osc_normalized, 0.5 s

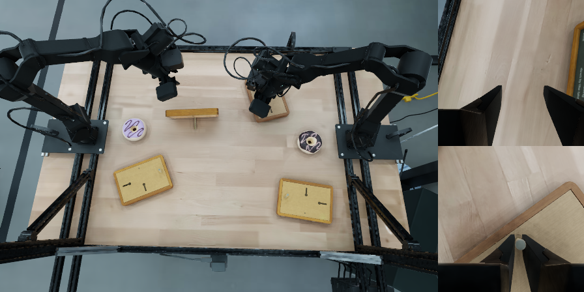R 151 -126 40, 15 35 -93, 93 -37 2, 7. L 175 153 123, 20 -41 -89, -97 -21 -13, 40. Camera -299 -6 884, 30 1 -95, 2 -100 -1

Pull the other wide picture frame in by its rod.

[-0.005, 0.175, 0.003, 0.000, 0.000, 0.000, 1.00, 0.049, -0.090, -0.020, -0.032, 0.034, 0.039, 0.00]
